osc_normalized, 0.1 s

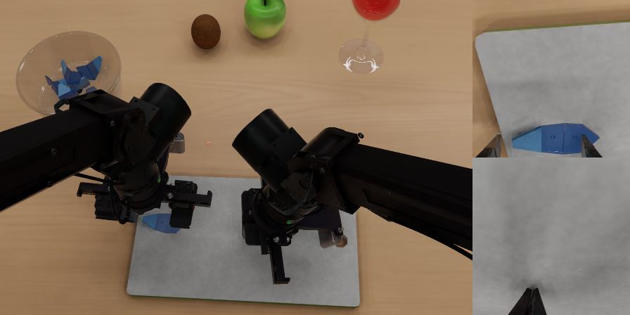R 263 18 24, 1 36 -93, -99 -11 -5, 0. L 285 151 24, 0 0 -100, -11 -99 0, 55. Camera 3 2 722, 48 4 -88, 2 -100 -4

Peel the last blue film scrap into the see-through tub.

[0.000, 0.000, 0.000, 0.007, 0.001, 0.000, 1.00, 0.003, -0.024, 0.003, -0.020, -0.004, -0.003, 0.56]
